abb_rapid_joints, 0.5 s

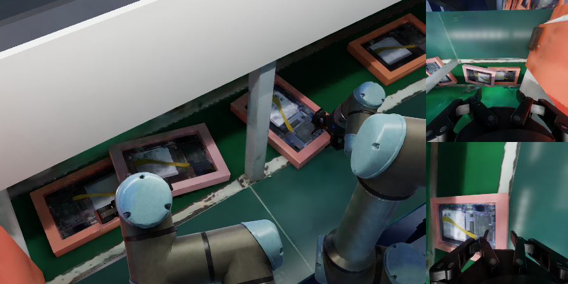R joints 48 -82 133 -152 -76 -141, 464 -374 62, 29 5 -96, -94 -17 -29, 57. L joints 72 -128 112 -104 -83 -14, 370 273 439, 50 -2 -87, 3 100 -1, 88. Camera -82 351 1275, 48 -29 -83, -51 -86 0
T_ROB_R: MoveAbsJ [47.5,-82.5,133.2,-151.6,-76.3,-140.6], vmax, fine, tool0;
T_ROB_R: g_MoveTo 57.3;
T_ROB_L: MoveAbsJ [72.2,-127.6,112.1,-104.2,-83.2,-14.1], vmax, fine, tool0;
T_ROB_L: g_MoveTo 87.6;

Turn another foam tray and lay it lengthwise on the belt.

T_ROB_R: MoveAbsJ [47.7,-79.8,133.7,-154.3,-76.5,-140.4], vmax, fine, tool0;
T_ROB_R: g_MoveTo 57.5;
